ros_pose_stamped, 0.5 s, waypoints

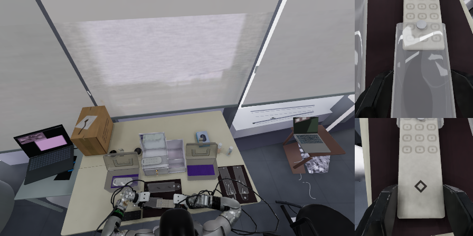R 184 4 24, 9 68 -73, 99 -12 1, 44. L 203 147 19, -10 -74 -67, -99 12 1, 55. Camera -46 6 1071, 65 -4 -76, -7 -100 0
right_pose: {position: {x: 0.1835, y: 0.0037, z: 0.0243}, orientation: {x: -0.697, y: -0.616, z: -0.277, w: 0.240}}
right_gripper: {position: 0.0439}
left_pose: {position: {x: 0.2026, y: 0.1471, z: 0.0187}, orientation: {x: 0.605, y: -0.683, z: 0.269, w: 0.309}}
left_gripper: {position: 0.0555}

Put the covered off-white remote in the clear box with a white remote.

right_pose: {position: {x: 0.1885, y: 0.0385, z: 0.0207}, orientation: {x: -0.697, y: -0.611, z: -0.285, w: 0.243}}
right_gripper: {position: 0.0272}
left_pose: {position: {x: 0.2025, y: 0.1469, z: 0.0187}, orientation: {x: 0.605, y: -0.683, z: 0.269, w: 0.309}}
left_gripper: {position: 0.0385}
